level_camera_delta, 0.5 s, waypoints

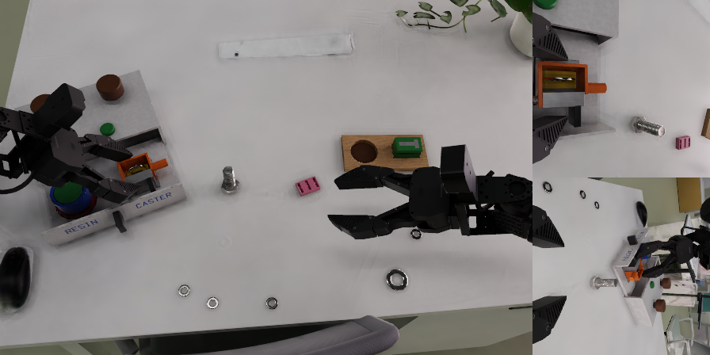R 116 666 309, -86 47 20, 23 0 97, 59. L -241 713 386, 53 82 22, 39 -1 -92, 66. Camera 767, 0 88 47, 100 0 0

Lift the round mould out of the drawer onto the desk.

R500500500500500500501 L476473492501484500499
